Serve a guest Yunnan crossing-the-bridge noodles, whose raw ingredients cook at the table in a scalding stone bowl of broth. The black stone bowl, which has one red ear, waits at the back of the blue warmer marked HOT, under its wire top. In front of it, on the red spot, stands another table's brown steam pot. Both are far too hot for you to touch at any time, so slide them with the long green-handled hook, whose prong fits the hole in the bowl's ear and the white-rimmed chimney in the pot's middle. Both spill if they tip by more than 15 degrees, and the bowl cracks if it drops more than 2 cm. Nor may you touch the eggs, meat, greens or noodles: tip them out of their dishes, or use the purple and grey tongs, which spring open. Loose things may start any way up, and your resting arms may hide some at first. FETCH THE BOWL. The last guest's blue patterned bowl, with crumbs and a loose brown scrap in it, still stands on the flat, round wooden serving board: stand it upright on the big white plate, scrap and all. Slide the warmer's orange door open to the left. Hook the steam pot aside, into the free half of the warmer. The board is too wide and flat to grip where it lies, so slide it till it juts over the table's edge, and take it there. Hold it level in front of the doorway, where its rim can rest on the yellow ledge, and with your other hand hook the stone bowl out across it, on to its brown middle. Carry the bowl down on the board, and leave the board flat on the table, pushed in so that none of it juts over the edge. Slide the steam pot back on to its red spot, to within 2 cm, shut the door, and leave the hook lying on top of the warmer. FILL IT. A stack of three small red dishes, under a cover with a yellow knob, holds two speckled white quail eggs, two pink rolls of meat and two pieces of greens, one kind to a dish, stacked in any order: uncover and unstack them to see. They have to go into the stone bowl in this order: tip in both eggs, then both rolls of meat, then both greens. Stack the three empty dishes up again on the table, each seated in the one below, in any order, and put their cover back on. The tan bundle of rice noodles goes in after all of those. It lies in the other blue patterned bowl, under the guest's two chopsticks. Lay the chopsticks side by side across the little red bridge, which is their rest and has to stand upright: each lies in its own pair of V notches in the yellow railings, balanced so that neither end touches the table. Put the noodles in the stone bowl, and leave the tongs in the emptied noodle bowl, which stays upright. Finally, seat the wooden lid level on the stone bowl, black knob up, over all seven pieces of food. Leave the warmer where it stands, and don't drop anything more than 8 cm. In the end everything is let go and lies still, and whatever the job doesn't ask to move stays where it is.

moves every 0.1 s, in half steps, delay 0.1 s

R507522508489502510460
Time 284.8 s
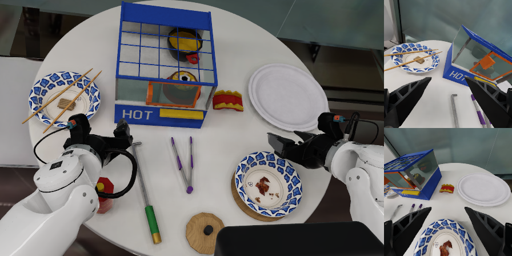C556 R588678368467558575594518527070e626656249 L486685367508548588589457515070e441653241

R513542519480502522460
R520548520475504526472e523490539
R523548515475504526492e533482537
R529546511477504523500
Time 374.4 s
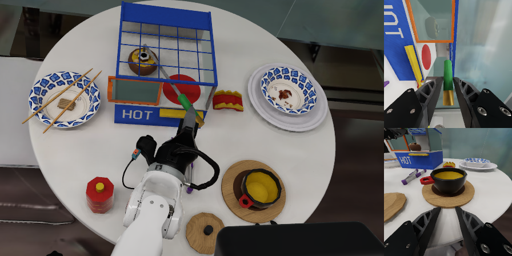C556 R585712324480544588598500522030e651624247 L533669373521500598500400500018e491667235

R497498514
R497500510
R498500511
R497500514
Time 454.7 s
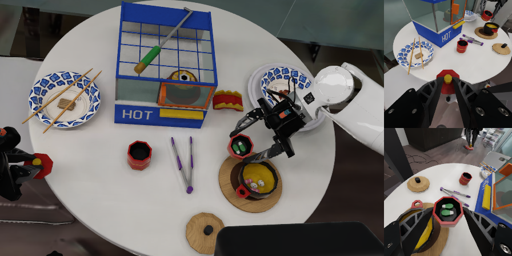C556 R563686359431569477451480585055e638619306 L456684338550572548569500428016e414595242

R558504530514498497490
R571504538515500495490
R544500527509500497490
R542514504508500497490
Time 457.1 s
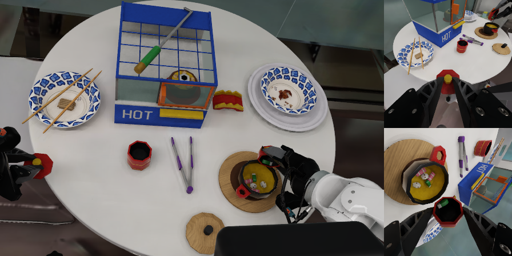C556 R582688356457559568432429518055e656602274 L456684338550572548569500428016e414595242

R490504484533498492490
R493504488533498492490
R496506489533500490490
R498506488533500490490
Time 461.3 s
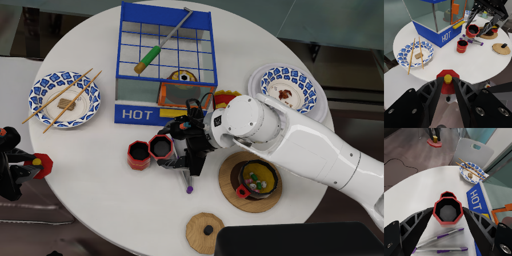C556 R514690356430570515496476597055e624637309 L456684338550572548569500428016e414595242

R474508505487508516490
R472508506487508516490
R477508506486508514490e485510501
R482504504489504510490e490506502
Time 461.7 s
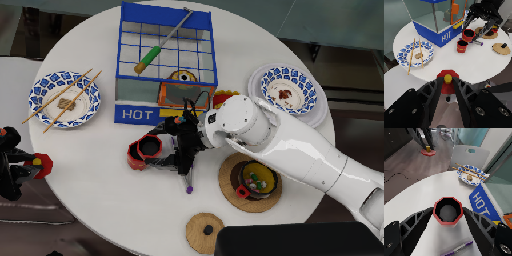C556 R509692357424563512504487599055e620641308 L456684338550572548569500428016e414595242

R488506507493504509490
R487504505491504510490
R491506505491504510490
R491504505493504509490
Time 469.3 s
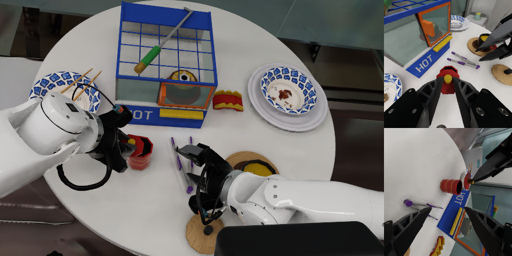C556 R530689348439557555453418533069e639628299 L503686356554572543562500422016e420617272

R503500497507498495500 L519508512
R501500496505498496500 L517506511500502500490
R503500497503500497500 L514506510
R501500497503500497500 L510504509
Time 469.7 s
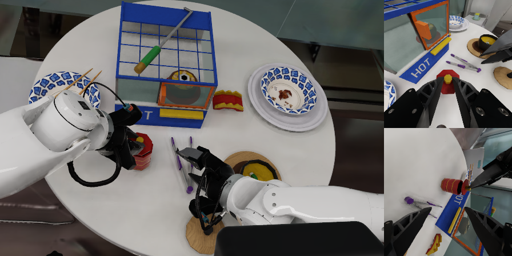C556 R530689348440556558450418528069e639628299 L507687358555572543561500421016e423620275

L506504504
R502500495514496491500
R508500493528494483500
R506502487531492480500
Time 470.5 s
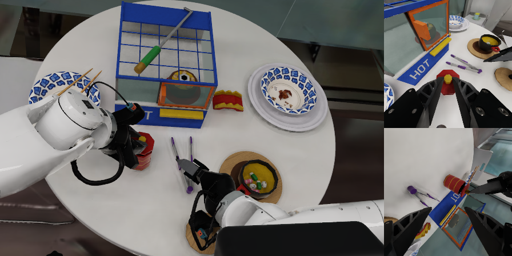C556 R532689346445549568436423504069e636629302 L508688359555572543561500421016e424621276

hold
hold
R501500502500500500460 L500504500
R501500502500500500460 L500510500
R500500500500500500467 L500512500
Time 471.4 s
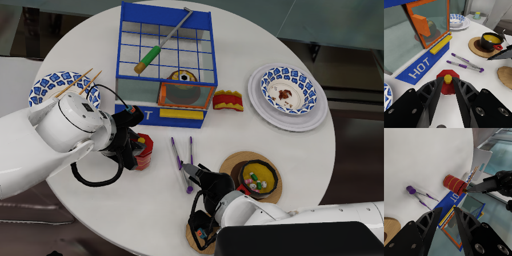C556 R532689346445549568436423504022e637630301 L508690360555572543561501421016e424622276

R505500502 L501506497
R504502501
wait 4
L499502498498500501514
L499502498498500501509
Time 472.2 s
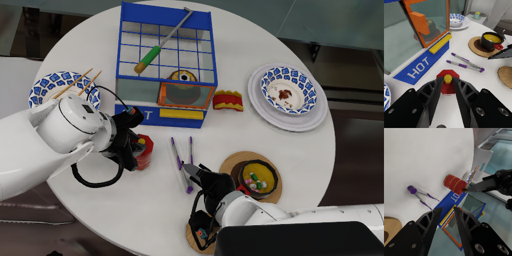C556 R532689346445549568436423504022e637631300 L508691359555572543561500421017e424622276

L499500498500500500506
hold
hold
hold
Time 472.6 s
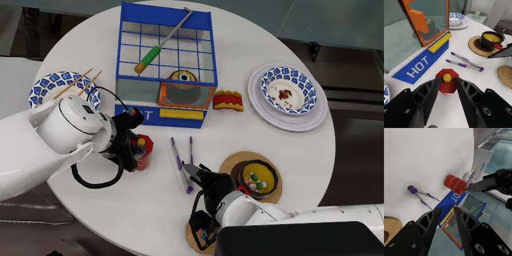C556 R532689346445549568436423504022e637631300 L508691359555572543561500421025e424622276

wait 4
L501476502
L501452502
L475454520502490499500
L448474534502482499500
L443488531500482500500
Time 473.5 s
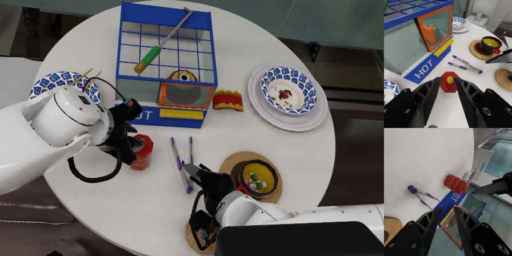C556 R532689346445549568436423504022e637631300 L505685361553572545565500424025e423620275

L442500528500484500500
L437510525500484500500
L431516527500484500500
L457510518500490500500
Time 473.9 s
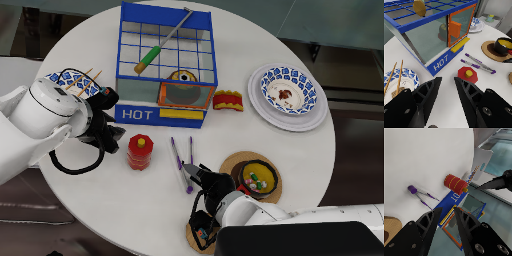C556 R532689346445549568436423504022e637631300 L492685367547572551573500432025e421618272

L455510516500490500500
L444514522499490498500
L429518526498488501500
L456512518500492500500
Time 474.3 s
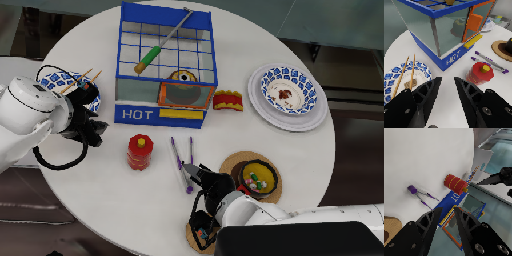C556 R532689346445549568436423504022e637631300 L482688371544572554578500437025e420617271

L456512520500490500500
L445518524500486500500
L440518528500484500500
L460512519499490498500
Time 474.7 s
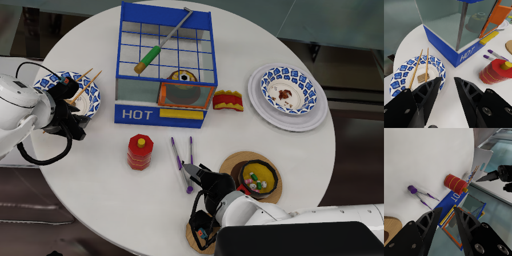C556 R532689346445549568436423504022e637631300 L471691375539572558583501444025e420618271

L472510521501492497500
L475510524502490499500
L478510521500492500500
L483506519499494498500
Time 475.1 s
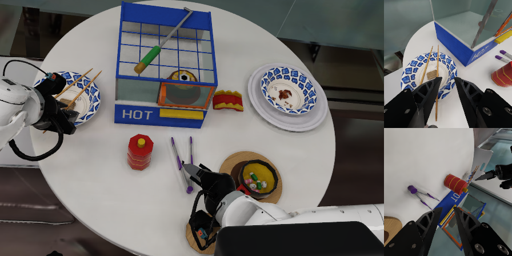C556 R532689346445549568436423504022e637631300 L465694379535571560586501449025e421619272

L485504516501494497500
L488500515
L490502512500496500500
L490504512
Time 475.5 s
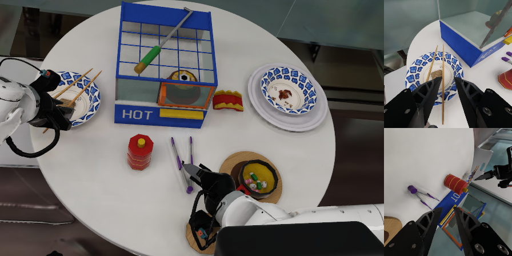C556 R532689346445549568436423504022e637631300 L462695382534571562588500452025e422620273

L490502512502496499500
L490500512
L496500508
L499500504
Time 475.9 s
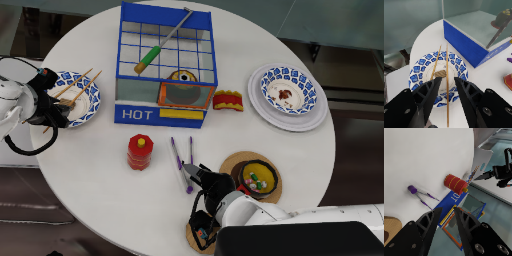C556 R532689346445549568436423504022e637631300 L459696384532571563589500454025e422620274

hold
hold
L503498501
L503498501
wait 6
L500510500
L500520500
L497526499
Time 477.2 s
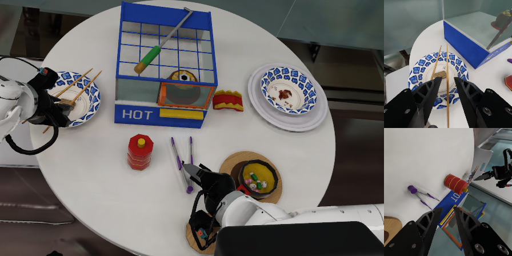C556 R532689346445549568436423504022e637631300 L460696385533570563589500454025e423621274

L499518496
L499516496
L499518496
L498522494
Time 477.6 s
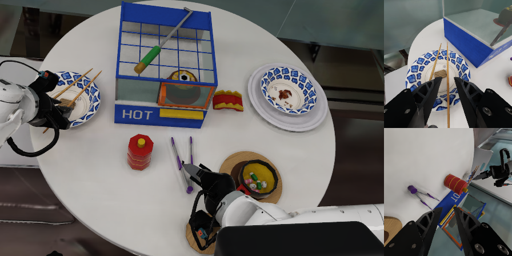C556 R532689346445549568436423504022e637631300 L460699385532570564589500454025e423622275

L498520494
L498518494
L499512496
L499508496
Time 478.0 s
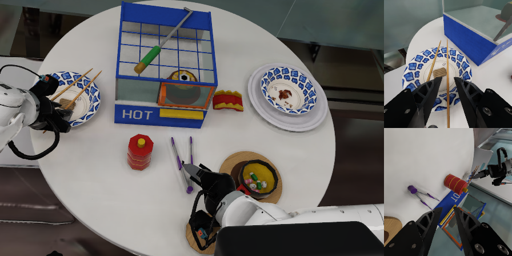C556 R532689346445549568436423504022e637631300 L460702384532570563589500454025e424623275

L499506496
L499506496
L499506496
hold
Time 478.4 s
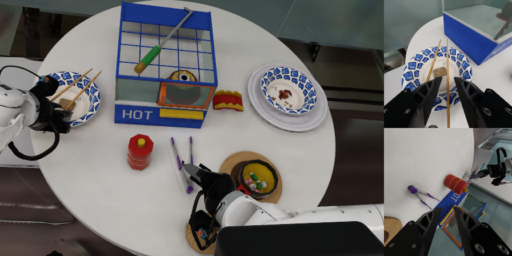C556 R532689346445549568436423504022e637631300 L460702384532570563589500454025e424623275

hold
hold
L500504500500498500475
L500506500500498500475
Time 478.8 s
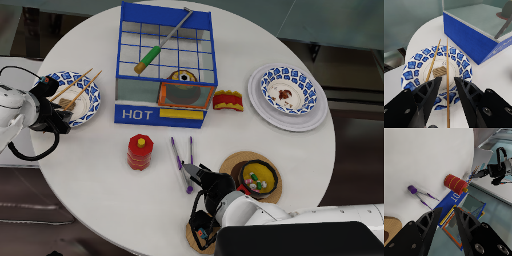C556 R532689346445549568436423504022e637631300 L459703384532571563589500454018e424623275

L500502500500500500489
hold
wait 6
L502472487499500498496
L501444474499500496496
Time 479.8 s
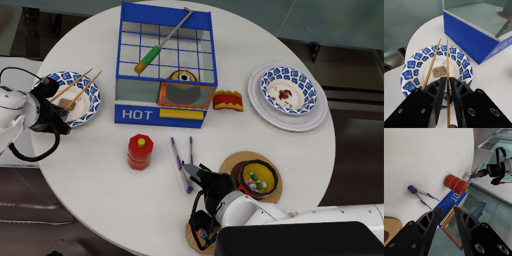C556 R532689346445549568436423504022e637631300 L460703383532571563589500454004e423623274

L504444458502500493496
L509464443502500489496
L511484430500500489496
L507488455500500494496
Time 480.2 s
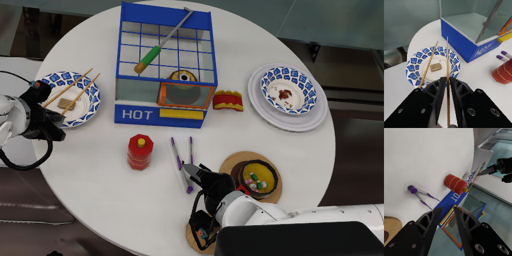C556 R532689346445549568436423504022e637631300 L460695373536569562589495455004e418617265

L509486454499500492496
L511480443500500489496
L507482431500500489496
L509488454500500494496
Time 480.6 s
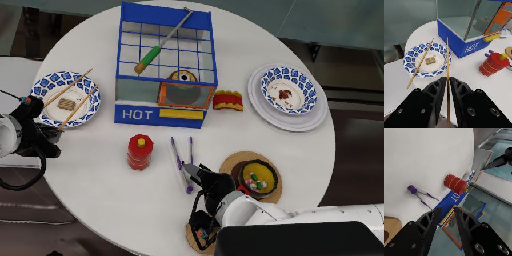C556 R532689346445549568436423504022e637631300 L461692362540567562589489455004e415611257

L517492453499500492496
L528484443500500487496
L528486430498500488496
L520490456500500494496
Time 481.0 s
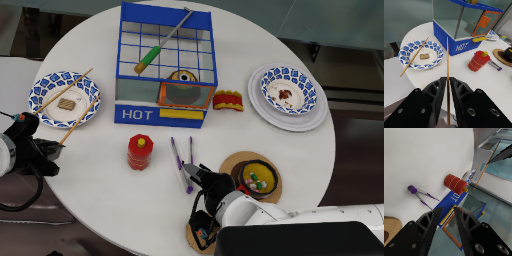C556 R532689346445549568436423504022e637631300 L464689351544565562588483455004e414604250

L533492467498500490496
L553486464498498482496
L561486456497500480496
L540492470500500487496
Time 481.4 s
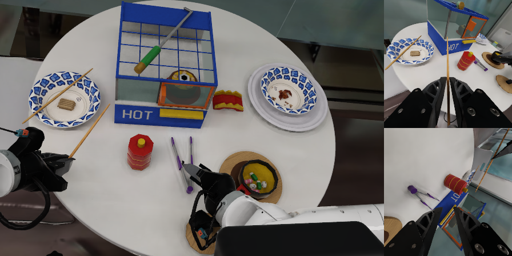C556 R532689346445549568436423504022e637631300 L472687343550561562586475456004e414601246

L544494482500500487496
L560492484498498484496
L574490481498500482496
L550492486500500487496
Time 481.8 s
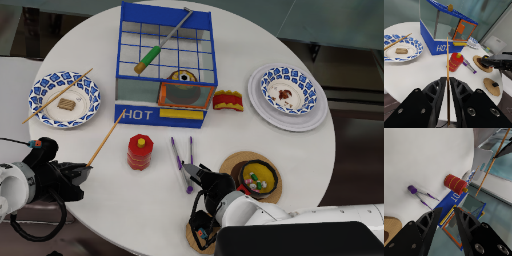C556 R532689346445549568436423504022e637631300 L483686339555556562583466457004e414601246

L551496494500500487496
L565498497499500485496
L579498495498500482496
L550498497498500488496
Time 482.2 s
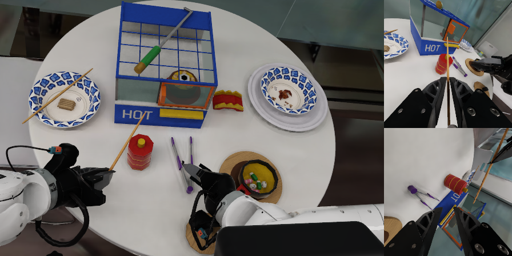C556 R532689346445549568436423504022e637631300 L495685338560551561580458457004e414606249

L548504504500500489496
L560508512500498487496
L574510509498498484496
L546504509498498490496e512542510
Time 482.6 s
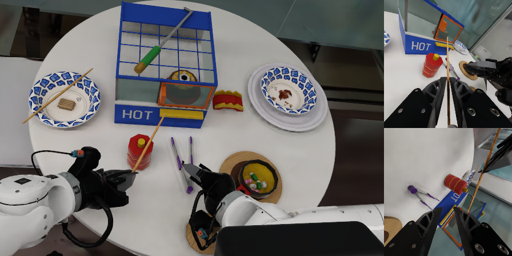C556 R532689346445549568436423504022e637631300 L507686339565545561575450457004e416613254

L544512509498500490496e517548511
L548512521502498487496
L551514517500498487496
L539512513499500492496
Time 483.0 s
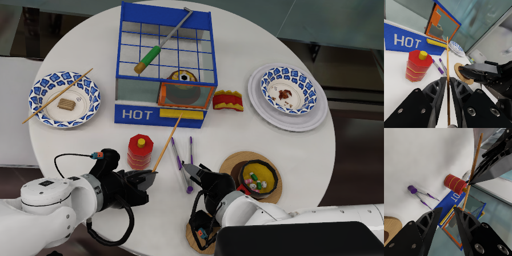C556 R532689346445549568436423504022e637631300 L517689341568540561571444458004e419623257

L520506508
L514510508
L514514510
L516512509499498498496
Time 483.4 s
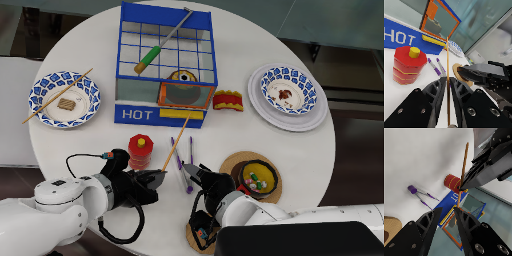C556 R532689346445549568436423504022e637631300 L522691343569539561570442458004e422628260

L512510509
L511508507
L509508507501500497496
L509508507
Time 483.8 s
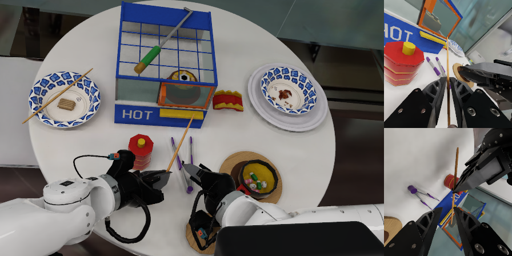C556 R532689346445549568436423504022e637631300 L525693344569539561569441458004e424631262

L510508505
L508504504
hold
hold
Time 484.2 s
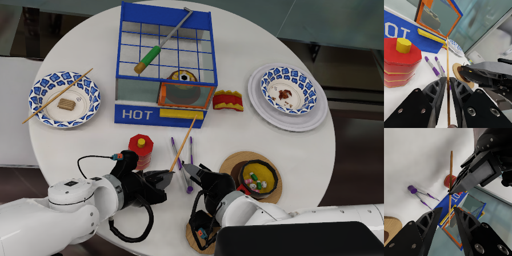C556 R532689346445549568436423504022e637631300 L526695345570538561569441458004e425633263

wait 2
R488506509
R478510515
R483506511
R484508510
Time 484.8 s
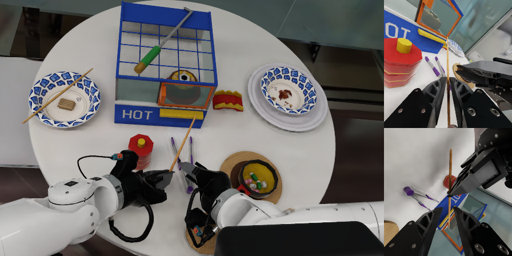C556 R530690348446549568436423504022e635633301 L526695345570538561569441458004e425633263

R483510513
R483508513e490520495
R490504508e497516491
R494506507
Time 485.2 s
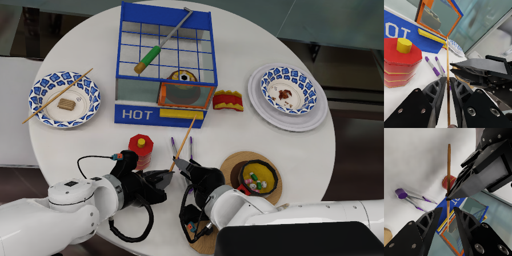C556 R527692350445549568436423504022e633635301 L526695345570538561569441458004e425633263

R492504507
R490506508
R490506508
R490504508
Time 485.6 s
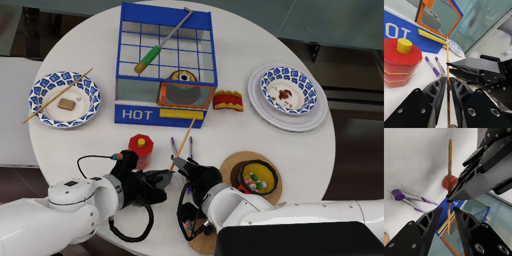C556 R526693351446549568436423504022e632636301 L526695345570538561569441458004e425633263

R491502505
R494500502e499510492
Re501508491
hold
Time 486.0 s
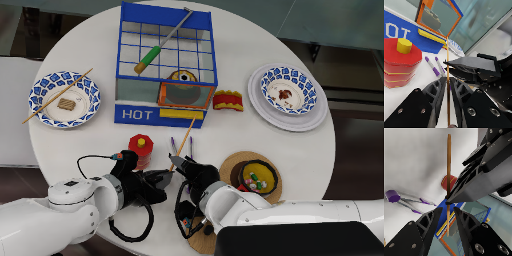C556 R525693352445549568436423504022e631638301 L526695345570538561569441458004e425633263

hold
hold
R500500500500500500478
R500500500500500500478
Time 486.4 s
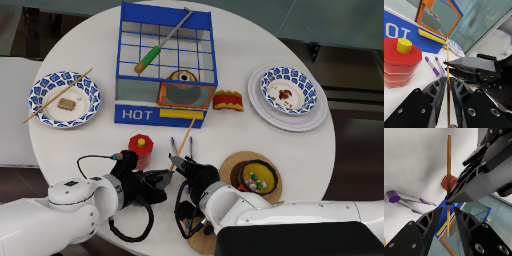C556 R525693352445549568436423504015e631638301 L526695345570538561569441458004e425633263

R500500500500500500491
hold
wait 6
L500500500500500500516
L500500500500500500516
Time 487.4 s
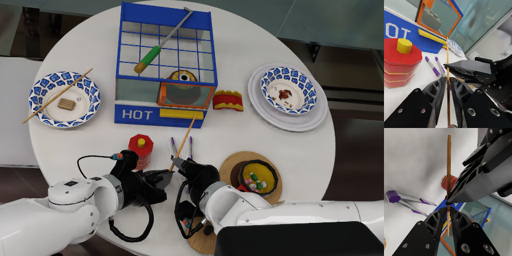C556 R525693352445549568436423504004e631638301 L526695345570538561569441458006e425633263

L500500500500500500512
hold
hold
hold
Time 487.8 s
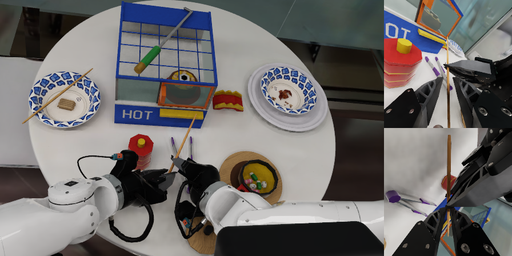C556 R525693352445549568436423504004e631638301 L526695345570538561569441458019e424632262

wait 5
L479490482
L455478465
L463486475
L460486489501502508500
L444480493502504516500
